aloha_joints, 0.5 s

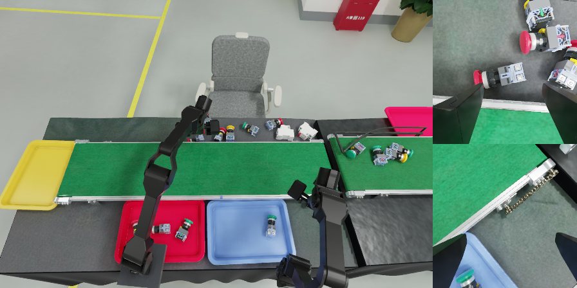R joints -14 62 47 -50 9 16, 236 -338 177, 36 -25 -90, -54 -84 1, 85. L joints -16 141 127 -55 -9 -25, 548 118 112, 39 5 -92, 17 -99 2, 58. Camera -86 5 1001, 54 2 -84, 8 -100 2
[-0.281, 2.459, 2.214, -0.952, -0.153, -0.429, 0.67, -0.251, 1.088, 0.818, -0.864, 0.149, 0.286, 0.99]

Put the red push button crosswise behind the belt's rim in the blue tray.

[-0.261, 2.608, 2.282, -0.869, -0.143, -0.403, 0.67, -0.251, 1.088, 0.818, -0.864, 0.149, 0.286, 0.99]
